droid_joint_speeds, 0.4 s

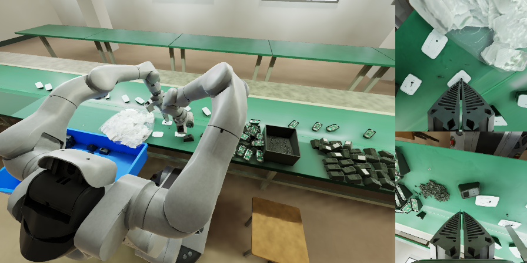R joints 38 -10 -133 -101 -18 10 52, 596 -19 69, 53 -8 -84, -21 95 -23, 5. L joints -23 11 142 -44 76 -59 33, 650 183 19, 13 -9 -99, 58 82 0, 2. Camera -82 -273 751, 67 21 -71, 30 -95 1

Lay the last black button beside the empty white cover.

[0.13, -0.01, -0.02, -0.45, -0.52, 0.00, 0.03, 0.99, -0.01, -0.05, 0.06, 0.03, -0.06, 0.00, 0.01, 0.92]
